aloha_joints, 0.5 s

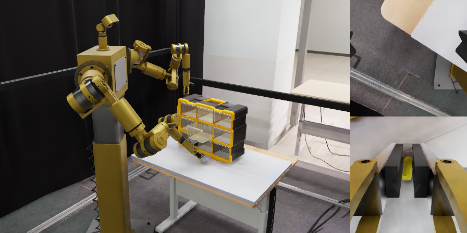R joints -55 77 36 -88 11 64 39, 495 -16 19, 56 40 -73, 54 -84 -4, 9. L joints 33 49 -64 -115 -77 134 -70, 359 482 197, 4 -2 -100, 3 -100 2, 91. Camera 518 -1773 921, -10 93 -34, 99 11 0
[0.576, 0.855, -1.112, -2.001, -1.340, 2.347, -1.219, 1.00, -0.965, 1.352, 0.620, -1.528, 0.184, 1.116, 0.687, 0.10]

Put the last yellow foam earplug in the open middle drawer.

[0.576, 0.855, -1.112, -2.001, -1.340, 2.347, -1.219, 1.00, -0.957, 1.326, 0.617, -1.634, 0.207, 1.210, 0.694, 0.00]
